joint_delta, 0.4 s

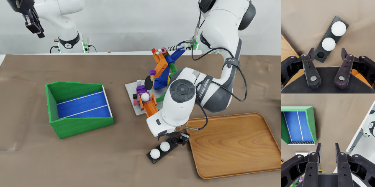R joints 17 -37 -14 -126 -1 89 80, 349 -394 340, -4 13 -99, -96 -29 0, 29. L joints -22 45 -18 -64 13 108 -9, 682 87 78, 0 0 -100, -40 -92 0, 63. Camera 1030 -45 896, -58 3 -82, 2 100 2

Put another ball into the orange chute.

R500500500500500500500499 L500506497507502499497501
